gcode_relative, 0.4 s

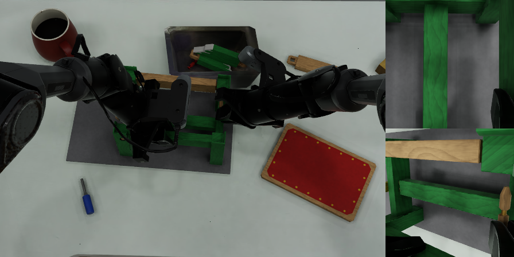R 384 -25 91, 17 61 -78, -6 -78 -62, 6. L 340 77 91, -4 -42 -90, -100 9 1, 14. Camera -23 23 955, 40 1 -92, 2 -100 0

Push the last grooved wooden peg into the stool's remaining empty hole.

T1 G91 G1 X0.8 Y-1.0 Z-0.1 A0.0 B0.0 C0.0 S0.0
T2 G91 G1 X0.2 Y-0.6 Z0.0 A0.0 B0.0 C0.0 S0.0
